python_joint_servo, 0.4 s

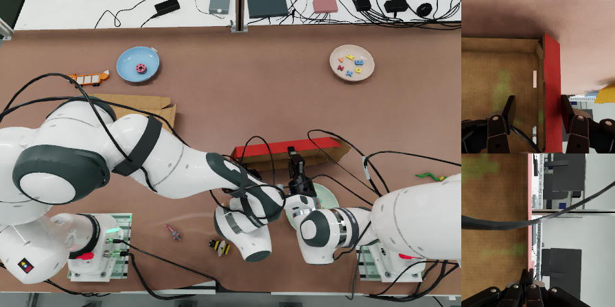R joints 89 12 0 -155 -95 100 76, 265 -167 165, 98 11 -16, 16 1 99, 4. L joints -43 42 -47 -119 87 92 29, 228 15 82, 82 13 -55, -16 99 1, 54. Camera -12 26 938, 33 2 -94, -1 -100 -2
right.servo_j([1.549, 0.217, -0.006, -2.704, -1.651, 1.739, 1.334])
right.gripper.move(0.004)
left.servo_j([-0.756, 0.732, -0.814, -2.069, 1.526, 1.613, 0.501])
left.gripper.move(0.054)

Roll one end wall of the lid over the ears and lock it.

right.servo_j([1.546, 0.224, -0.007, -2.700, -1.661, 1.754, 1.331])
right.gripper.move(0.000)
left.servo_j([-0.777, 0.725, -0.837, -2.078, 1.508, 1.583, 0.488])
